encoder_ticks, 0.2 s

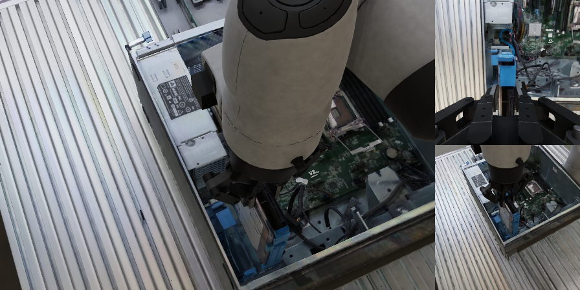R joints -6 -9 9 -126 2 116 59, 498 30 312, -1 1 -100, -98 21 1, 22. Camera 673 184 891, -26 -36 -90, -80 59 0
1980,1943,2149,619,2071,3369,2719,22

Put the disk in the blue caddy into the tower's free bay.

1980,1946,2149,614,2068,3379,2722,0
